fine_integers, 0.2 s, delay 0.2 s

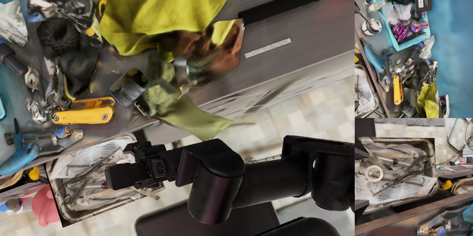R 294 137 -2, 20 52 -83, 98 -15 14, 60. L 255 437 250, 76 -29 -58, -37 -93 -2, 107. Camera 229 47 899, 15 -5 -99, -34 -94 0
29414,13744,-177,-20674,-18546,-7461,6014,25531,43672,25039,26109,-5226,13509,10660

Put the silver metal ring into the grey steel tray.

done
